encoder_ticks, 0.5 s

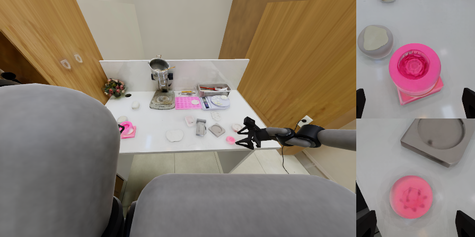R joints -47 85 -78 -105 39 -9 -31, 397 -267 45, 33 60 -73, 89 -47 1, 72. L joints -48 105 -81 -121 73 -10 -1, 401 373 128, 77 -15 -62, -19 -98 0, 88. Torso joints 560. Base. Camera 67 61 534, 70 0 -72, 0 -100 0
1515,3021,1163,857,2497,1944,1698,72,1503,3246,1128,675,2877,1938,2035,88,560,0,0,2048

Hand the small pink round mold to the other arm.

1535,2988,1167,875,2490,1944,1713,71,1503,3246,1128,675,2877,1938,2035,90,560,0,0,2048
